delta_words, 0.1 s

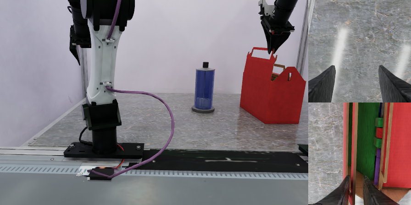R 421 34 855, -1 83 56, 100 -2 4, 13. L -235 72 820, -14 77 62, 98 1 21, 44. Camera 300, 0 26 96, 100 0 0

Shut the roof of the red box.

R left 13 up 2 near 5 tipleft 3 close 3 L right 0 tipaway 0 open 1
